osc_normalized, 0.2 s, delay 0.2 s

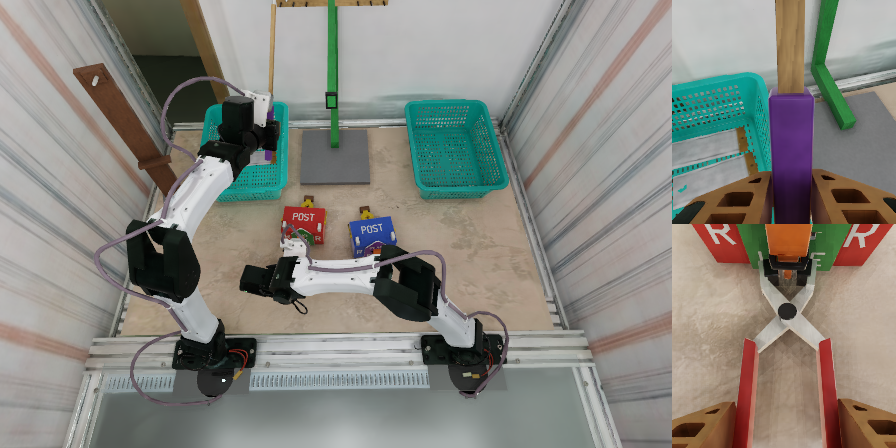R 195 103 47, 57 -3 -82, -4 -100 1, 48. L 510 168 261, 84 -22 -50, -24 -97 2, 16. Camera -172 -3 950, 49 0 -87, -1 -100 -1

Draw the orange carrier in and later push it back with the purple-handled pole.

[0.000, 0.000, 0.000, 0.000, 0.000, 0.000, -0.02, 0.051, -0.073, 0.030, 0.003, 0.024, 0.000, 1.00]
